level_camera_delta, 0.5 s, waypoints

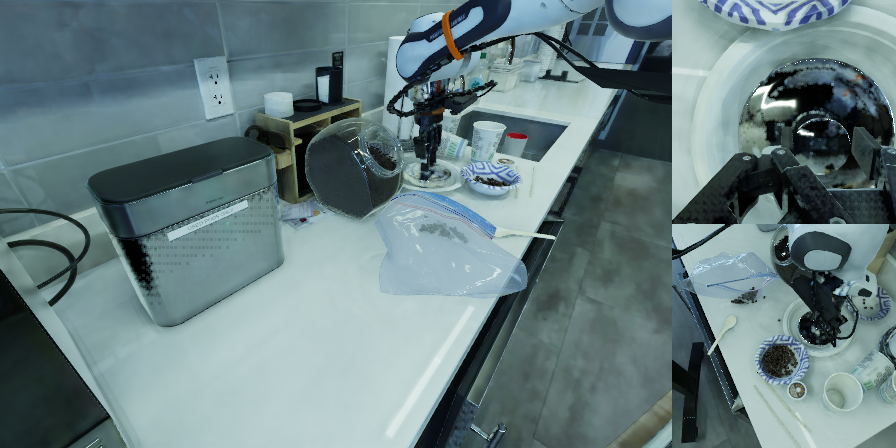R 254 356 836, 15 99 -9, -56 1 -83, 49. Camera 400, 0 55 83, 100 0 0

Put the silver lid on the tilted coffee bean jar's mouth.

R500450489507500512453
